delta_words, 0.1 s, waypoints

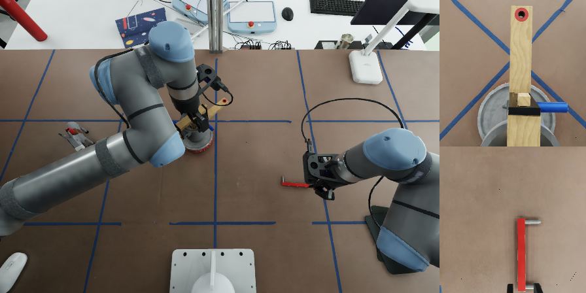R 315 626 106, -4 100 -3, 8 4 100, 25. L -89 559 298, 0 100 -1, 69 -1 -73, 87. Camera 696, 1 94 35, 100 -1 0

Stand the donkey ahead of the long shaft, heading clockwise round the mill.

R right 0 tipaway 0 L left 1 up 41 cw 1 open 1
